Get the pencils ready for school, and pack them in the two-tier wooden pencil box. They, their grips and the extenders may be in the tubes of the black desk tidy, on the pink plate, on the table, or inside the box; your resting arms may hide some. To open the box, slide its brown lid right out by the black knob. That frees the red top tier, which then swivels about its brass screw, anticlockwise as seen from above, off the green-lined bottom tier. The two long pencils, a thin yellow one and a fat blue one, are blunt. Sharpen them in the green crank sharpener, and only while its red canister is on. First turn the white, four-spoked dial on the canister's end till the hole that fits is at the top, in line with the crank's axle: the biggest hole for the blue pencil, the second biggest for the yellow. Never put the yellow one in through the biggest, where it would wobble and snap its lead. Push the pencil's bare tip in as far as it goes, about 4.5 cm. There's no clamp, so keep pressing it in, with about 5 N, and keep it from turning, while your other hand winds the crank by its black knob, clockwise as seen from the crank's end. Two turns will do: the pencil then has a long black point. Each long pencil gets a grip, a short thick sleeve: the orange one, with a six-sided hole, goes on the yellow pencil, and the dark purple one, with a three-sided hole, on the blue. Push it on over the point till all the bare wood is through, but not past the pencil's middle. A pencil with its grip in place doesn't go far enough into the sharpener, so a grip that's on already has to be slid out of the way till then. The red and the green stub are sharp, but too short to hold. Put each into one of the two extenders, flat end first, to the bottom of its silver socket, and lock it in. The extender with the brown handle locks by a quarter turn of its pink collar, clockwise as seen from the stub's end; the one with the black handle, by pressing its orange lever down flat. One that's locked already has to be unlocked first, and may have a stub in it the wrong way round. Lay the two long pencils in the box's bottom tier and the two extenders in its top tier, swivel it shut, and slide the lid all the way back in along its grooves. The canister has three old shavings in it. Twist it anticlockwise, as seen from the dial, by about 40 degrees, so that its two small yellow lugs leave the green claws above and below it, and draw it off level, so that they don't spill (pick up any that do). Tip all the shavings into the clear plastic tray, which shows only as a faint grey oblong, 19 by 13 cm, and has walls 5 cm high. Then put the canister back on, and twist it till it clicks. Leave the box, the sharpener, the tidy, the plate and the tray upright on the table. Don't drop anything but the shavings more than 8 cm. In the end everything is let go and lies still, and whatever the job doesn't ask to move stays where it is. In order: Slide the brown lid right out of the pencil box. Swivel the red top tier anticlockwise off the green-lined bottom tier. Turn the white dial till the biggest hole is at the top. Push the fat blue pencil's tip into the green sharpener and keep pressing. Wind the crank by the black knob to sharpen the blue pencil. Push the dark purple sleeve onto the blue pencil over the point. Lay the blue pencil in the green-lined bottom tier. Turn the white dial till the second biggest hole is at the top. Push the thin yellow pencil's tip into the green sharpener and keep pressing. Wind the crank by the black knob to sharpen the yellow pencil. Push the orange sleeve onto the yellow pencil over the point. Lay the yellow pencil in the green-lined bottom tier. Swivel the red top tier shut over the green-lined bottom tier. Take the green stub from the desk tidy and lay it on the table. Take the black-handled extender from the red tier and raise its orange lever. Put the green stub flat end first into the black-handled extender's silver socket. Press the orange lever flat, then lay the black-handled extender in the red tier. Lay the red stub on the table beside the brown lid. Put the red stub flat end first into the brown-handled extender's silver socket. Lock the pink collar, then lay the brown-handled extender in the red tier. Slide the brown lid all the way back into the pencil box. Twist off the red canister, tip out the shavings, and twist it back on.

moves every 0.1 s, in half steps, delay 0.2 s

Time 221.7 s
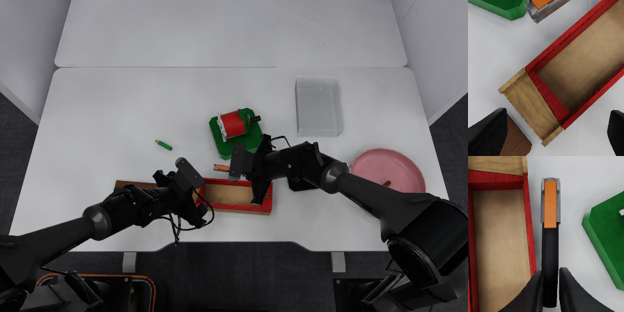C565 R507689328461588527516477596011 L477694314535586537565506424074

R508432582542506500490 L549478526524528497492
R508436574536504502490 L543480522522522499500
R508432578540504504490 L541480526524522501491
R510430584544502504490 L541480530528522503492
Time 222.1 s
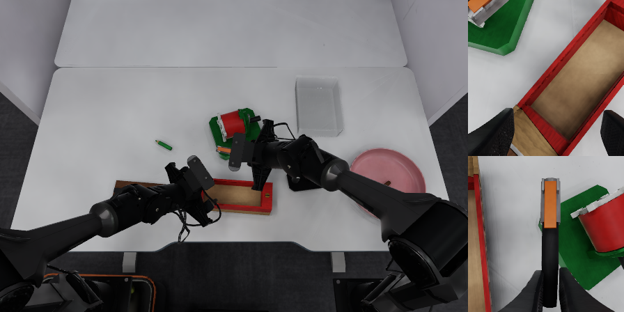C565 R508684338464583543517460590011 L483691317542581540553514416066

R507436570536502504490 L535484526524520503500
R508436574540498506490 L537480528528522505491
R508438580544496506490 L541476530532524504491
R506444582546488506490 L548472534538528506488
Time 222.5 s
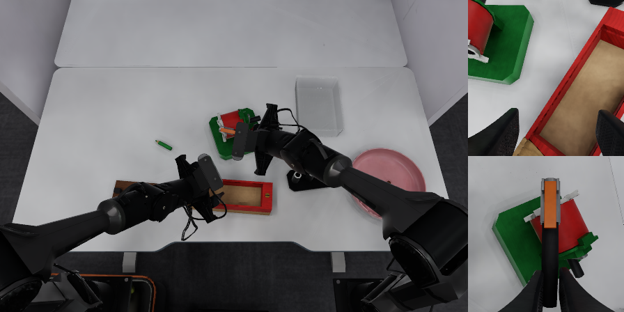C565 R510678349464574557517445582011 L488689321545577545544525414055

R504452574546482506490 L550470534540528508491
R503470558540474506490 L550468534540528508488
R502486544538470506490 L550468532541526510491
R503510520528464507490 L544470534541522512489
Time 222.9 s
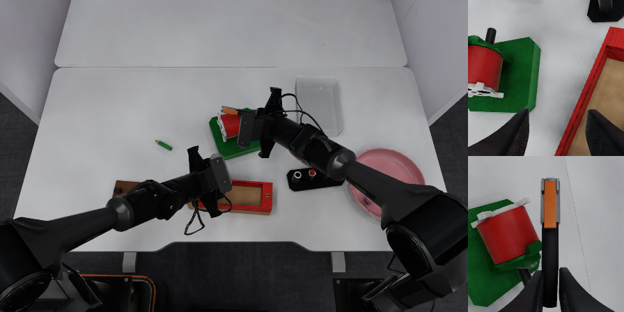C565 R511674361457558569512428568011 L495685326550570552528543415039

R504526502522460509490 L538472534543520514493
R507538480515458511490 L532476535541516518494
R510546463509456516490 L528476535539514518500
R505526470505470514490 L521482525529510515500
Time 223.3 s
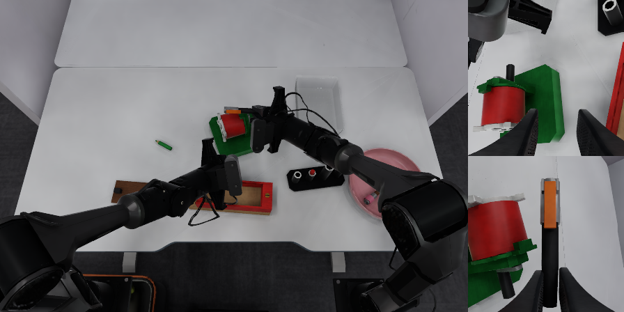C565 R513680363441548565501420560011 L500681330552562559513563423028

R506518466501474516490 L517488523523506511500
R508516466501478516490 L517492523521506511500
R508518464501480516490 L517492523519504511500
R509512472500484510490 L515492517514504507500
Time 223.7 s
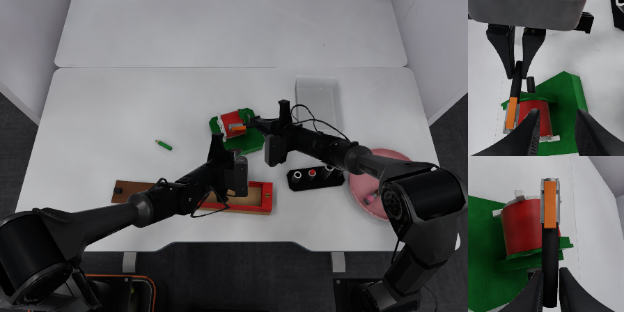C565 R515687357428543555498420560011 L503680334550557565503574432027

R507504480500488508490 L517498519512502505500
R505500484502490508490 L517504523510500504500
R503498486500492508490 L519504523510502504500
R501498488502494506490 L517502521508502502500
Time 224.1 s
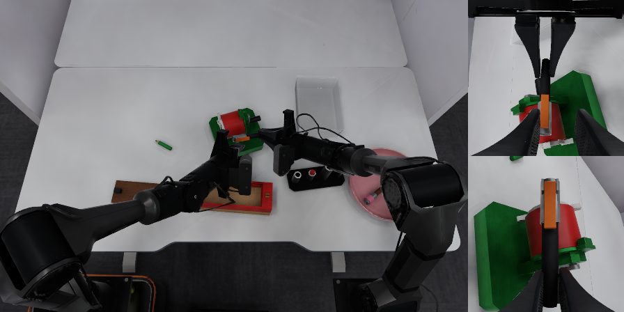C565 R517691353423541549498421562011 L504680337549556567499577437027

R502496490502494504490 L515500519508502502500
R502492494502496504490 L513500519
R500490498 L513502519
R500490498 L513502519
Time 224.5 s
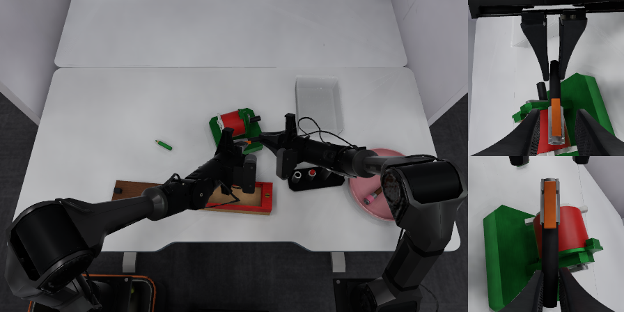C565 R517692351421540547497421562011 L506682339549555568496579439027

R500490498 L511500516
R500490500 L507496514
R500490500 L504494510
R500492500 L504494510
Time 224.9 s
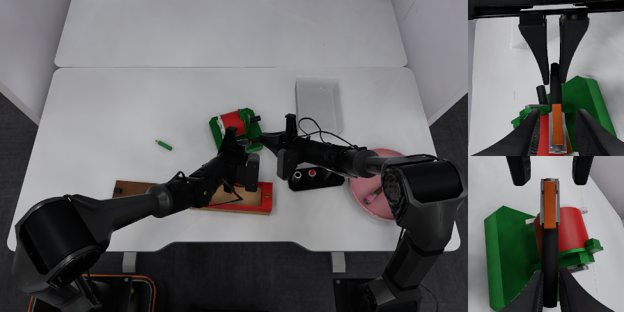C565 R518692351421539547498421562011 L507683340549555568495579439027

R498494502 L502494510
R498494502 L502494510
R500494502 L502496508
R500494502 L502498504
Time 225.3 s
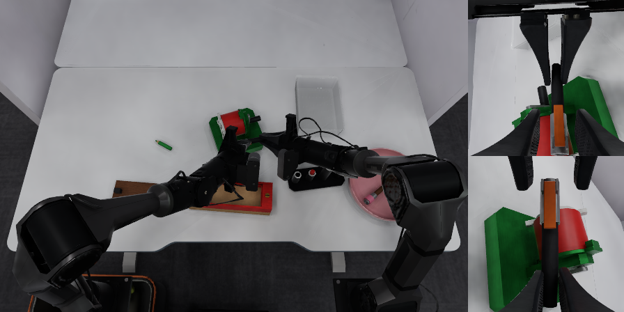C565 R517692351420539547498421561011 L508682341549554568496580439027

R500496502
hold
hold
hold
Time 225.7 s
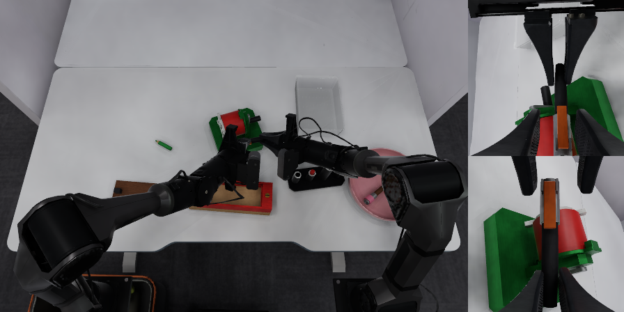C565 R517692351420538547498421562011 L508682342549554569497580440027

L504504504498500498500
L506510508
L509514512498498498500
L509518512
L509516512
L506510510500498498500
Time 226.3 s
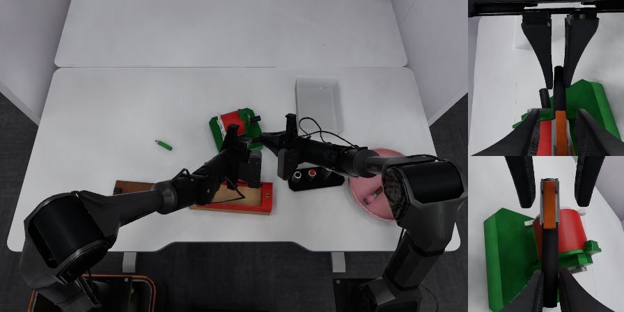C565 R517692351420538547498421562011 L509684343549554569498579439027

L506508510
L507506512
L507508512
L504506510
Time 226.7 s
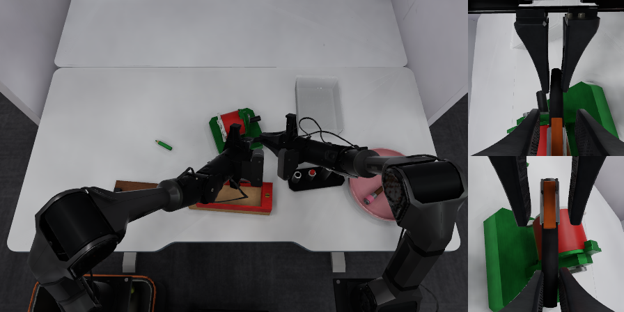C565 R517692351420538547498421562011 L511686345549554569499579439027

L502506508
L500502504
hold
L500500502500498500494
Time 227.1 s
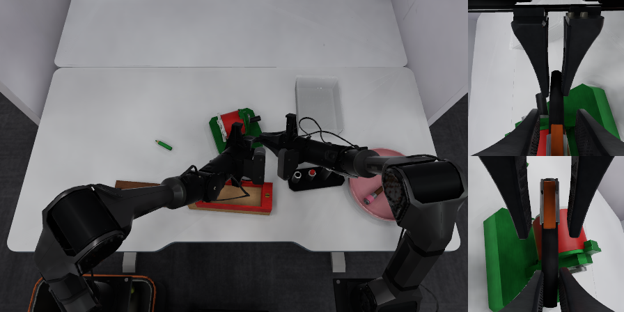C565 R517692351420538547498421561011 L511687346549554569499579439027

L500500502500500500494
L500500500500500500488
L498500500500500500488
L498500500500500500490
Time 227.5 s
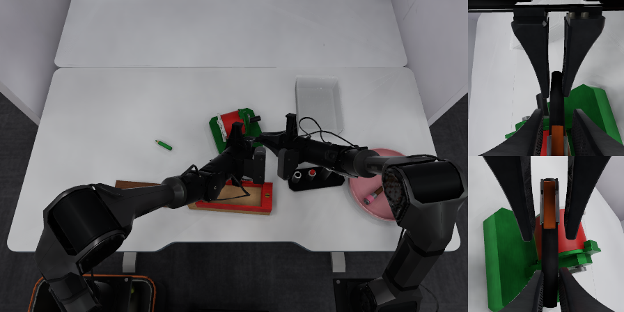C565 R517691351420538547498421561011 L511687346549554569499579439017

L498500500498500500495
hold
hold
hold
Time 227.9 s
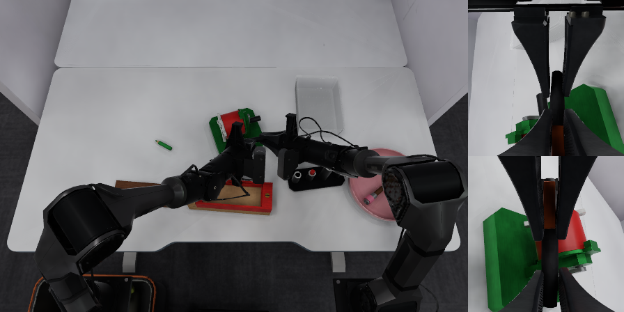C565 R517691351420538547498421561011 L511687346549554569499579439008

hold
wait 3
L500500498500504496500
L500498496502510492500
L502496492501520484500
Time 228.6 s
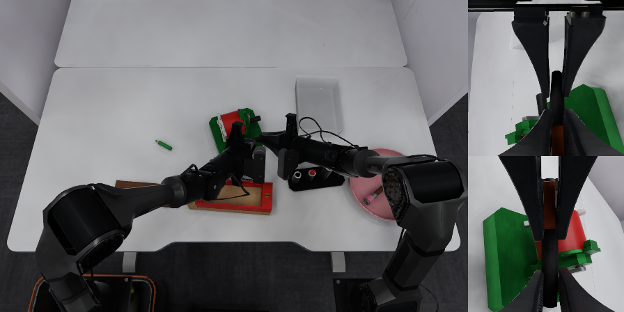C565 R518691351420538547498421561011 L512687346549554568499579439008

L502494490501528478500
L501492488501534474500
L501492486501536472500
L501494484501538470500
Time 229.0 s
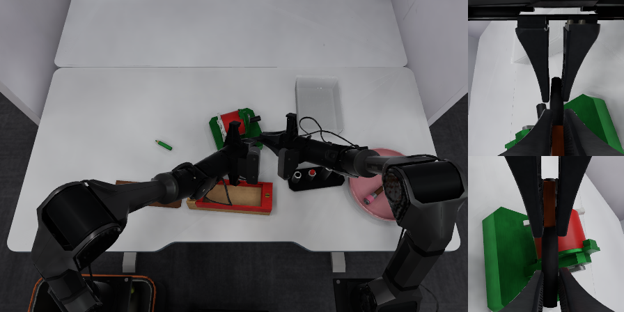C565 R518691351420538547498421561011 L512686345563548561499579439008

L501496484499538470500
L499496484499538470500
R500502496 L497496484499538472500
L497498486499536472500
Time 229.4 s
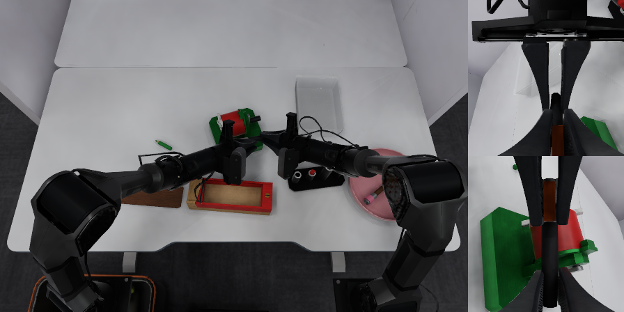C565 R518691352420538547498421561011 L512684344581536546499580440008

L497498486499534474500
L498500490499526480500
L500500492497518486500
L500502494498510492512
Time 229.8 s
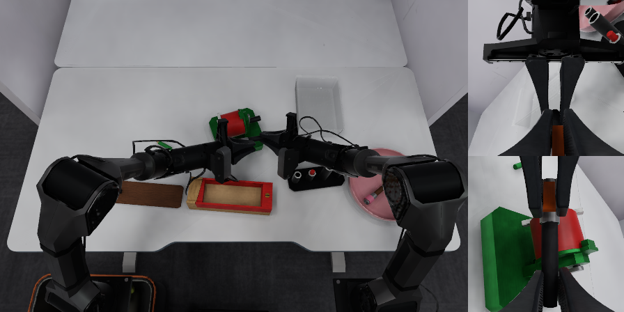C565 R518691352420538547498421561011 L512683342593523530500580440008

L500504496498506496512
L502504498498502496508
L506500494
L508498492
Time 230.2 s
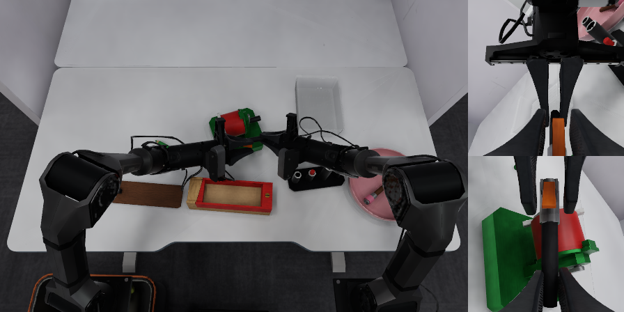C565 R518691351420538547498421561011 L510683342594522527499579439019

L508498494
L506498496500502498506
L504498498500502498506
L504498498
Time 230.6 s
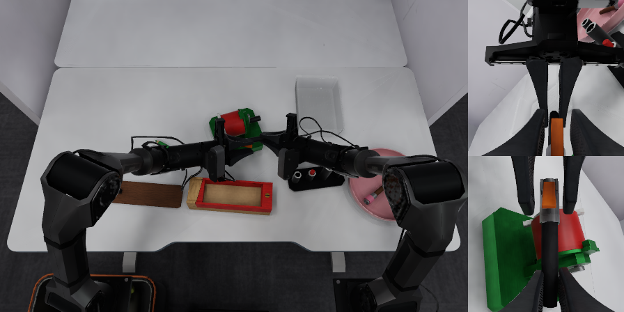C565 R518691351420538547498421561011 L511683342594520526500579439022

hold
hold
hold
L496498498500498502500
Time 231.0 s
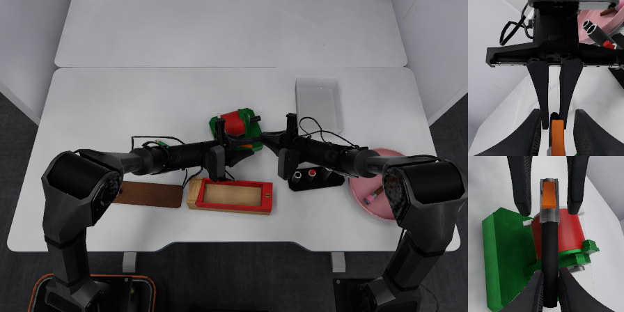C565 R518691351420538547498421561011 L511683341595520526500579439025

L492498496
L488498493500488510500
L486494491501480516500
L490492490501470524500
L492494494501464528500
L492496496502460532500
L490500496500460532500
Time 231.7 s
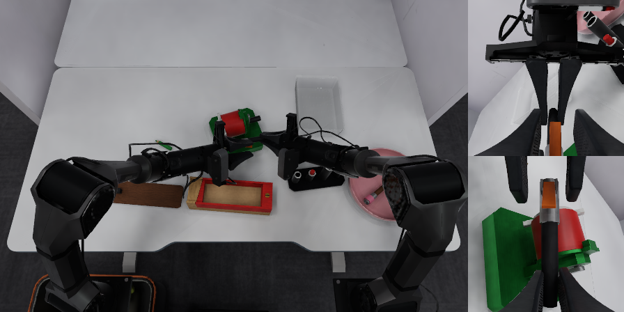C565 R518691351420538547498421561011 L510682340588529538501579438025

L488500497500460534500
L486500495500460534500
L484500495500460534500
L484498493498460534500
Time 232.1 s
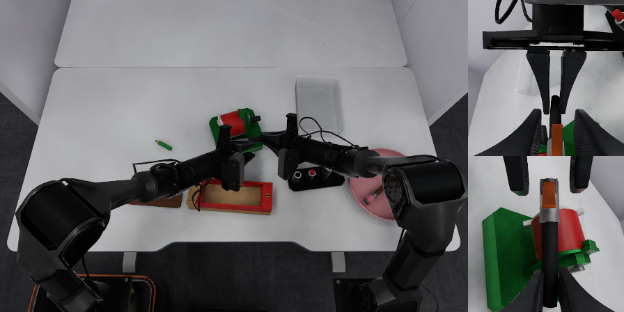C565 R518691351420538547498421561011 L510681339571543556501579439025

L488496495497468526500
L492494494497476522500
L494494494499486512500
L496494496500496506500
